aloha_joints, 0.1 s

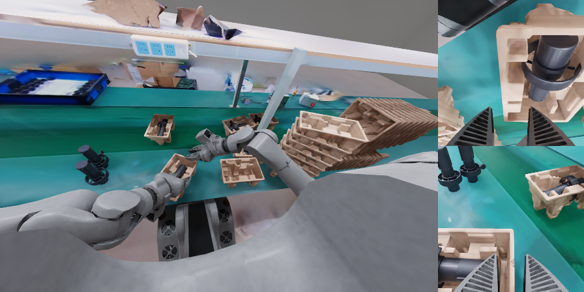R joints -74 -36 -22 -136 11 -63 32, 288 14 158, 39 62 -68, 85 -53 0, 35. L joints 39 77 91 -159 110 -20 -59, 168 47 156, 58 -36 -73, 52 85 0, 47. Base. Head -14 51. Camera -110 11 704, 61 -23 -76, -21 -97 12
[0.672, 1.346, 1.592, -2.774, 1.922, -0.342, -1.032, 0.39, -1.289, -0.623, -0.383, -2.371, 0.188, -1.094, 0.556, 0.29, 0.000, 0.000, 0.000, -0.247, 0.886]

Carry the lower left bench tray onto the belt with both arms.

[0.676, 1.336, 1.594, -2.757, 1.931, -0.337, -1.026, 0.39, -1.289, -0.620, -0.395, -2.354, 0.181, -1.075, 0.554, 0.28, 0.000, 0.000, 0.000, -0.247, 0.884]
